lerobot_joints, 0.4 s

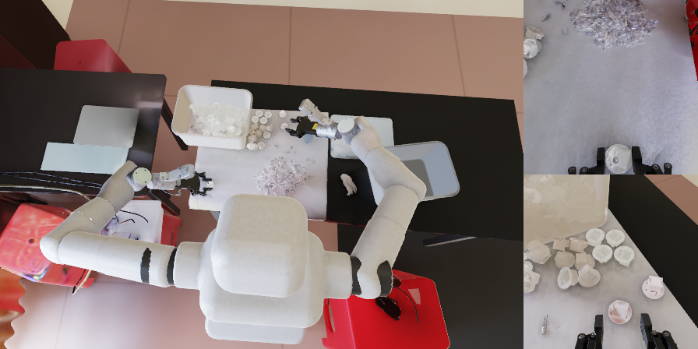R joints 67 30 -106 -50 69 -7 35, 567 -97 38, 34 74 -58, 91 -42 0, 39. L joints -22 72 63 -89 -38 -16 -46, 313 216 16, 14 -81 -57, -98 -17 0, 28. Camera -20 12 1219, 30 0 -95, 5 -100 2
{"right_j1.pos": 67.1, "right_j2.pos": 30.4, "right_j3.pos": -106.2, "right_j4.pos": -50.1, "right_j5.pos": 68.9, "right_j6.pos": -6.8, "right_j7.pos": 34.9, "right_grip.pos": 56, "left_j1.pos": -21.7, "left_j2.pos": 72.4, "left_j3.pos": 62.5, "left_j4.pos": -89.4, "left_j5.pos": -38.1, "left_j6.pos": -16.5, "left_j7.pos": -45.6, "left_grip.pos": 40}

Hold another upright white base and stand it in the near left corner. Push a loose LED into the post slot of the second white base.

{"right_j1.pos": 66.3, "right_j2.pos": 28.6, "right_j3.pos": -106.2, "right_j4.pos": -47.8, "right_j5.pos": 69.1, "right_j6.pos": -7.4, "right_j7.pos": 35.3, "right_grip.pos": 57, "left_j1.pos": -21.7, "left_j2.pos": 72.4, "left_j3.pos": 62.5, "left_j4.pos": -89.4, "left_j5.pos": -38.1, "left_j6.pos": -16.5, "left_j7.pos": -45.6, "left_grip.pos": 17}
